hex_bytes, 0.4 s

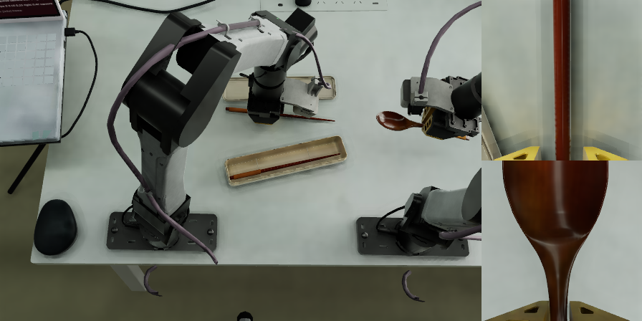R 342 751 363, -30 95 2, 12 2 99, 8. L 55 838 436, 0 100 0, -12 0 -99, 19. Camera 851, 1 93 36, 100 -1 0

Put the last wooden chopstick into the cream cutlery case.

800800800800800800FFF8057FC7F8800800800FFF
